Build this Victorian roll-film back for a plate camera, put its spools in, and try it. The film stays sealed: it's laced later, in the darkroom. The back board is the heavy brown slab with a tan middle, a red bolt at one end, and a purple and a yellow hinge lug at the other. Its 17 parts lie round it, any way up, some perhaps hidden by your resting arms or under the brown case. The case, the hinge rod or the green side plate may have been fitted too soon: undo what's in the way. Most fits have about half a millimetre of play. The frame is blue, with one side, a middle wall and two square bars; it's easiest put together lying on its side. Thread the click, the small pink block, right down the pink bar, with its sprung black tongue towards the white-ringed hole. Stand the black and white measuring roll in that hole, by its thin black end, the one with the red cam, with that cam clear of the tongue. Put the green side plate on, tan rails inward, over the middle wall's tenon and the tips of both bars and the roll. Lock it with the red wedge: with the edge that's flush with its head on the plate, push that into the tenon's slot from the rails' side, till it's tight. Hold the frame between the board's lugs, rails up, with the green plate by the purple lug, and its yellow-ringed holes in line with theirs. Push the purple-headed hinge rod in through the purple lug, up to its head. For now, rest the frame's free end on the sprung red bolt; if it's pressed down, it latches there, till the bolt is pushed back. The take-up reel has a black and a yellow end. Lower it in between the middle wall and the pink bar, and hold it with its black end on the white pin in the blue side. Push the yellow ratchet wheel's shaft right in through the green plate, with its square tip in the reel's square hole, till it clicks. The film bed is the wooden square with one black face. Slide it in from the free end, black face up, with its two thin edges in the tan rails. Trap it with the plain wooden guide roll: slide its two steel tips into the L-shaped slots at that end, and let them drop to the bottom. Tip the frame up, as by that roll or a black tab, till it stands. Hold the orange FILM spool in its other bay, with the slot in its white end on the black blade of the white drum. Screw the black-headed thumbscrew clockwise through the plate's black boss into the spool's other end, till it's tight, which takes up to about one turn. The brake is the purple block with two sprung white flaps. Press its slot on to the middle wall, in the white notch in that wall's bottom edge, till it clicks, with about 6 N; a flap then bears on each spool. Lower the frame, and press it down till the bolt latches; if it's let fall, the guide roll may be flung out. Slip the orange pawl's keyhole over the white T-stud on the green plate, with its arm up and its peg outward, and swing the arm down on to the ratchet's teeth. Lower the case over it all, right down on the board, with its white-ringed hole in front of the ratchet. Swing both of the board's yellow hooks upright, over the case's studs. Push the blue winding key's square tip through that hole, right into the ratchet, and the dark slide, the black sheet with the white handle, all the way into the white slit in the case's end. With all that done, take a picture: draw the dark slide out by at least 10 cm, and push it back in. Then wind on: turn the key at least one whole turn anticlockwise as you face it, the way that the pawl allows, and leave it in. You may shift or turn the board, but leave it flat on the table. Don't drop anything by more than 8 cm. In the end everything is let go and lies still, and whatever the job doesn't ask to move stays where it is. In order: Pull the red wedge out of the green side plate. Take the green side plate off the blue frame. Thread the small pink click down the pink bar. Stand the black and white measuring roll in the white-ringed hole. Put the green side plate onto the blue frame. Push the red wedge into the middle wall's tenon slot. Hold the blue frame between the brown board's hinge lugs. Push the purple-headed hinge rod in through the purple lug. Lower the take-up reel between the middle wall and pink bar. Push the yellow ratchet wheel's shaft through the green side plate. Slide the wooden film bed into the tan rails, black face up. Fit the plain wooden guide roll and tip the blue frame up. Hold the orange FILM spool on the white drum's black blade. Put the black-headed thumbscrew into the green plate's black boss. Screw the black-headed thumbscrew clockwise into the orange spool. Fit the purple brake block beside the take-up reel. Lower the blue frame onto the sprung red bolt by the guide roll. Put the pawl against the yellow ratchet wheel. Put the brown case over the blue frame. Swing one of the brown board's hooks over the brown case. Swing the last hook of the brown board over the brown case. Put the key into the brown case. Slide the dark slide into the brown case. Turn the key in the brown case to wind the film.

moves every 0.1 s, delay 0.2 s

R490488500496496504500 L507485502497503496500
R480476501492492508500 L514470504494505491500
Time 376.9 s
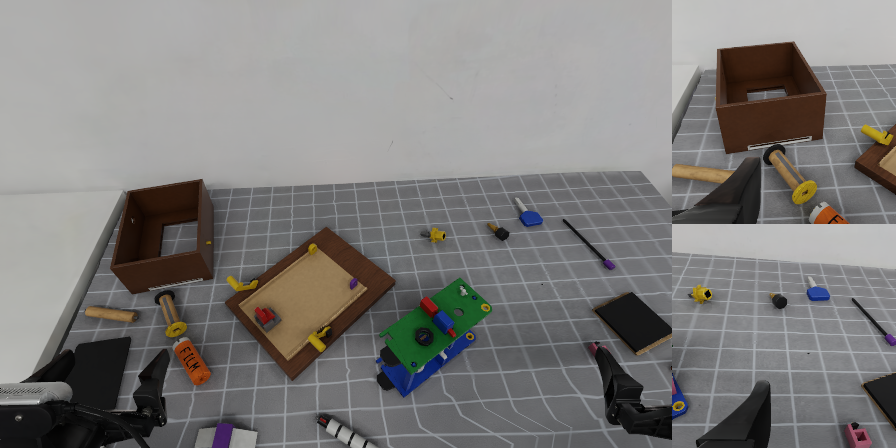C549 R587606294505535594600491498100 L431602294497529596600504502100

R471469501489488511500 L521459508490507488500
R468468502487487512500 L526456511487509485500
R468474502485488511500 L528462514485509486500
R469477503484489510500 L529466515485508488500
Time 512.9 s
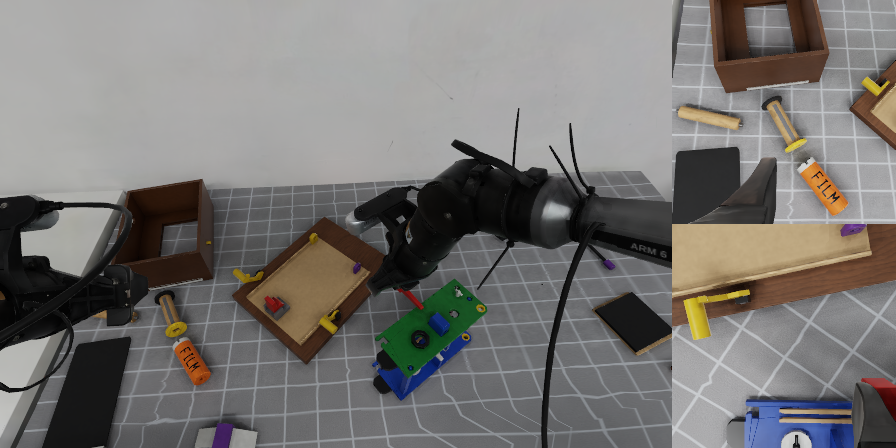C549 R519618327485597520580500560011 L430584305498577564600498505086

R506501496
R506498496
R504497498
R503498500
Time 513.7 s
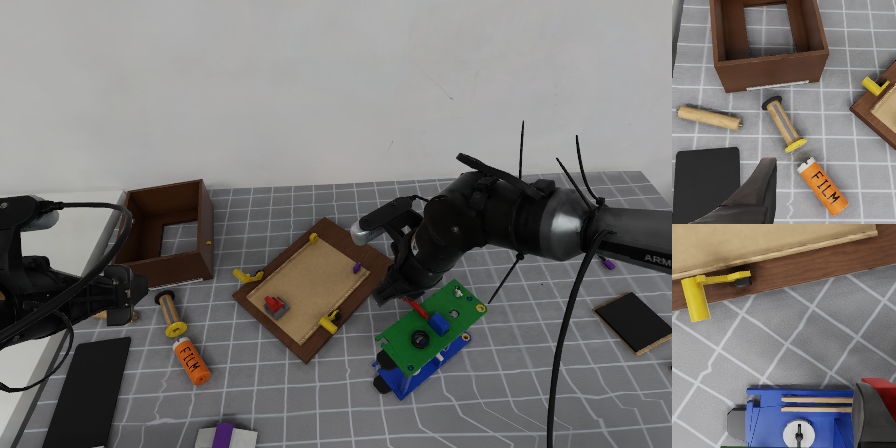C549 R521619325485597520580500559011 L430584305498577564600498505086

R501498502
R501498502
hold
hold
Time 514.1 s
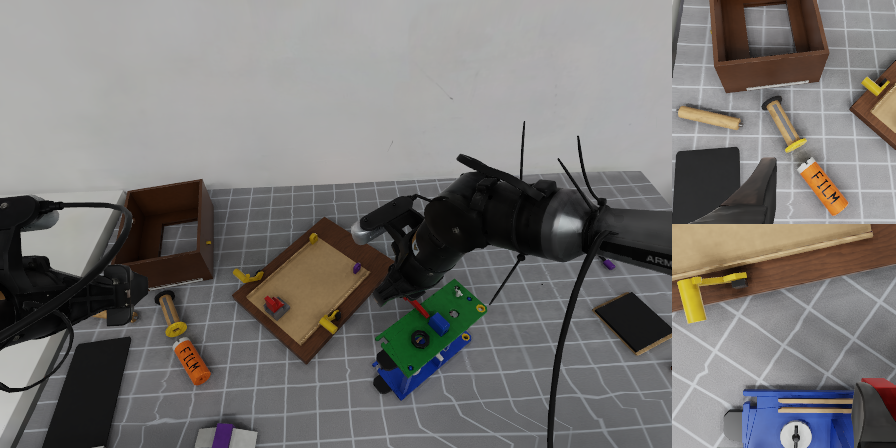C549 R521619325486597521581499559011 L430584305498577564600498505086

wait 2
L515501498498499493500
L529502496496498486500
L538506493493497480500
L541511490490497478500
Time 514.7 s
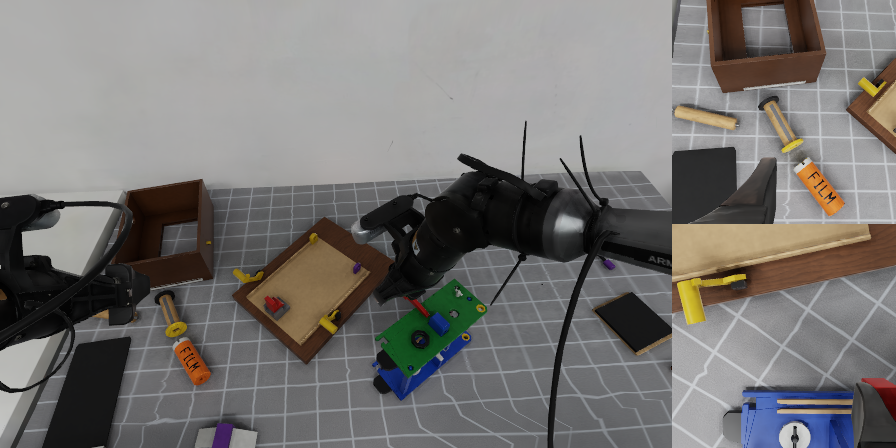C549 R521619325485597521581499559011 L432584305500577564600495506086

L541513488488498478500
L542515487487498478500
L542518486485498479500
L542521485484498479500
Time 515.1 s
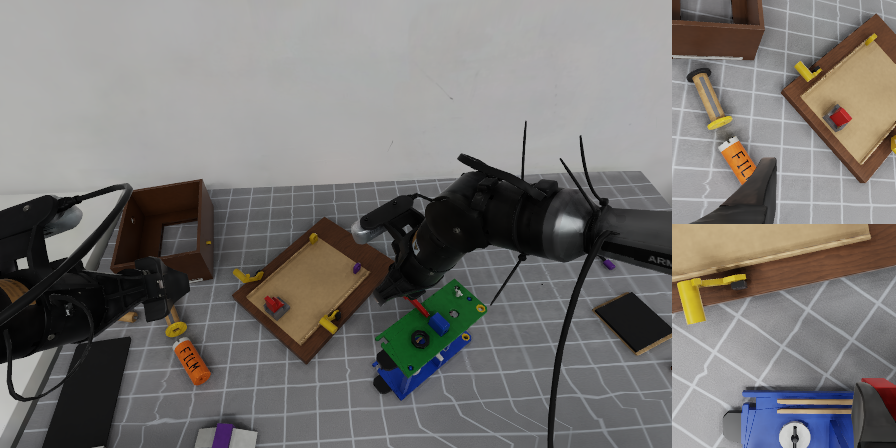C549 R521619325485597521581499559011 L445585303517578560596472509086

L541521486484498479500
L541519487485498479500
L542518488486499478500
L540517488487499479500
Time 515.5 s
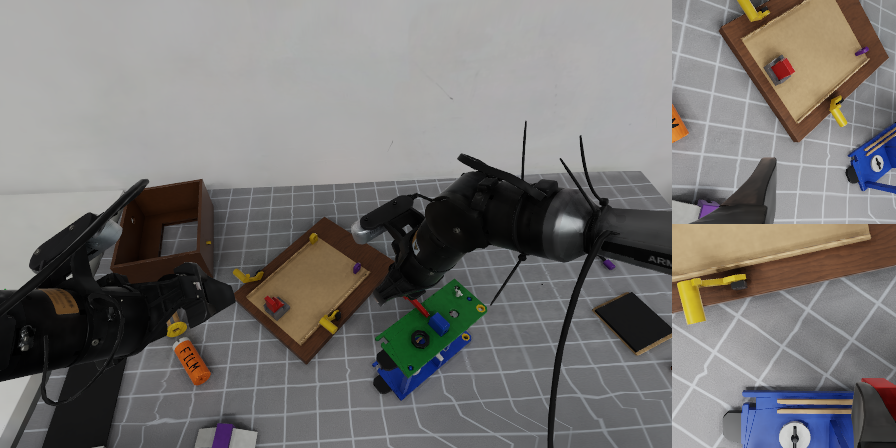C549 R521619325485597521581499559011 L459589299536579549586451516086

L529514491490499486500
L525512492491499488500
L522512492492499489500
L522512492491499489500
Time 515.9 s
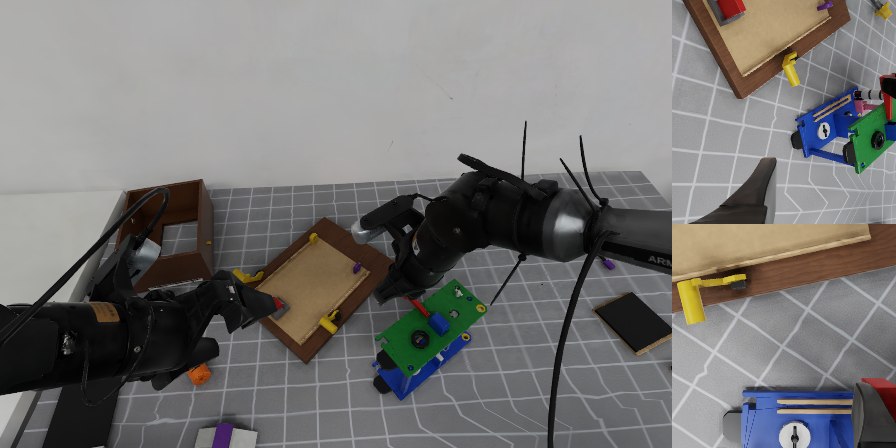C549 R521619325485597521581499559011 L470593297552574542573436523086

L518511493492500492500
L515511494493500493500
L513511494494501495500
L512510494495501496500
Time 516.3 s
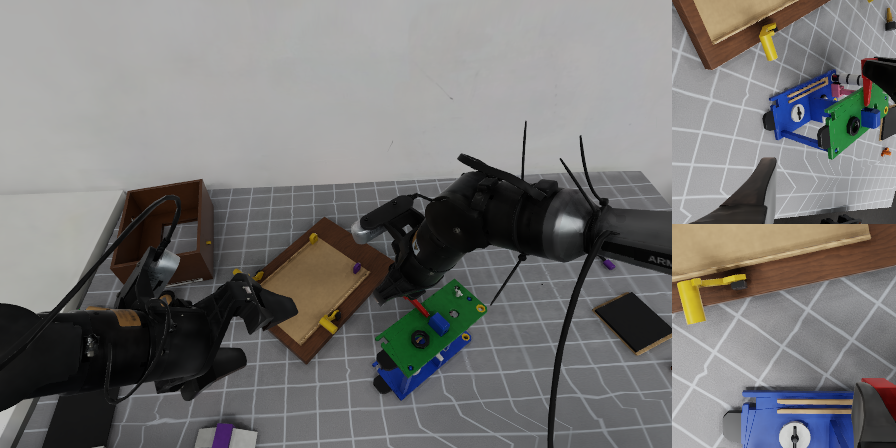C549 R521619325485597522581499559011 L477594295560570539564429529086

L511510494495501496500
L510510494495501496500
L510510494495501496500
L508510494496501498500
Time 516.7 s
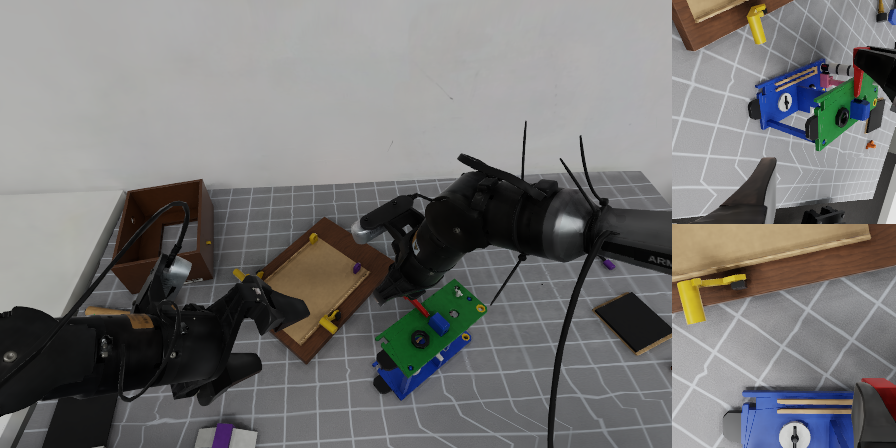C549 R521619325485597522581499559011 L480595294564567537559426532086

L505509494497501499500
L503509495497501501500
L502508495497502501500
L501508496497502501500
